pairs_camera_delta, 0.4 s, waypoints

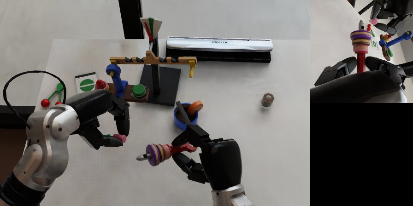R 43 86 675, -80 -18 58, -4 -94 -35, 14, tips -12 67 124, -12 90 121, -48 37 56. L -64 65 655, 63 69 36, 43 -69 58, 12, tips 20 76 120, 23 95 125, 51 42 48. Camera 708, -4 -50 -87

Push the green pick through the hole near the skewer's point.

R: position x=+1 y=+6 z=+4 rotation rx=+5.1 ry=+3.9 rz=-0.6 grip=-14 thumb thumb_x=+0 thumb_y=+0 thumb_z=+0 index index_x=+0 index_y=+0 index_z=+0 | L: position x=+7 y=-8 z=-26 rotation rx=-11.8 ry=+14.8 rz=-2.5 grip=-12 index index_x=+0 index_y=+0 index_z=+0 middle middle_x=+0 middle_y=+0 middle_z=+0
